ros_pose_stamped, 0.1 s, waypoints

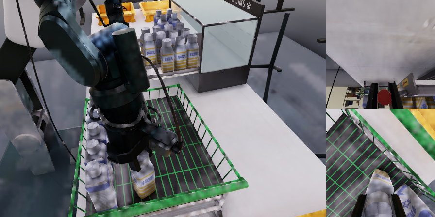R 202 -641 182, 15 -14 -98, -71 -71 0, 36. L 204 201 130, 3 -57 -82, 100 6 0, 15. Camera 195 -957 575, 15 76 -63, 98 -21 -3
right_pose: {position: {x: 0.2018, y: -0.6407, z: 0.1824}, orientation: {x: 0.919, y: -0.380, z: 0.097, w: 0.039}}
right_gripper: {position: 0.0359}
left_pose: {position: {x: 0.2042, y: 0.2013, z: 0.1297}, orientation: {x: 0.655, y: 0.694, z: -0.206, w: 0.216}}
left_gripper: {position: 0.0150}

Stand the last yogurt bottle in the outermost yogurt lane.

right_pose: {position: {x: 0.2016, y: -0.6350, z: 0.2071}, orientation: {x: 0.920, y: -0.378, z: 0.095, w: 0.038}}
right_gripper: {position: 0.0000}
left_pose: {position: {x: 0.2036, y: 0.2008, z: 0.1305}, orientation: {x: 0.656, y: 0.692, z: -0.208, w: 0.218}}
left_gripper: {position: 0.0000}
